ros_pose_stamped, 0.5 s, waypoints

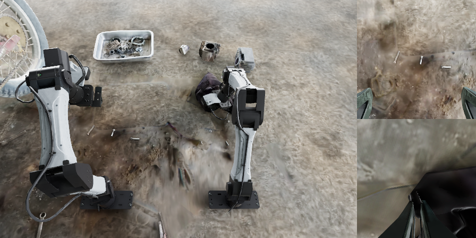R 448 -213 25, -2 32 -95, 92 38 10, 10. L 273 301 311, 44 1 -90, 0 -100 -1, 98. Camera -200 -9 923, 54 -2 -84, -1 -100 2
right_pose: {position: {x: 0.4482, y: -0.2132, z: 0.0253}, orientation: {x: -0.543, y: -0.824, z: -0.128, w: 0.099}}
right_gripper: {position: 0.0101}
left_pose: {position: {x: 0.2733, y: 0.3010, z: 0.3110}, orientation: {x: -0.974, y: 0.000, z: -0.225, w: 0.007}}
left_gripper: {position: 0.0982}

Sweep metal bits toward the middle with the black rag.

right_pose: {position: {x: 0.4390, y: -0.2163, z: 0.0484}, orientation: {x: -0.553, y: -0.817, z: -0.116, w: 0.112}}
right_gripper: {position: 0.0000}
left_pose: {position: {x: 0.2733, y: 0.3010, z: 0.3111}, orientation: {x: -0.974, y: 0.000, z: -0.225, w: 0.007}}
